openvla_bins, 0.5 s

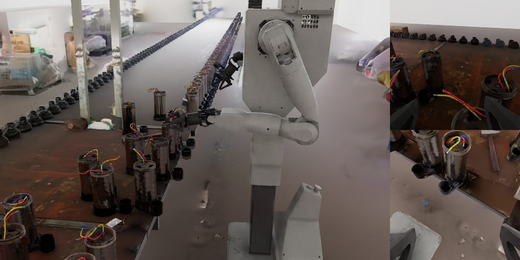R 130 -260 2262, -63 77 -3, -43 -32 84, 88. L -126 -32 1784, -98 16 -12, -17 -33 93, 70. Base. Camera 879, 0 -94 -34

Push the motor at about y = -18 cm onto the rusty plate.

128 128 128 128 128 128 255 194 171 188 132 136 126 196 128 128 128
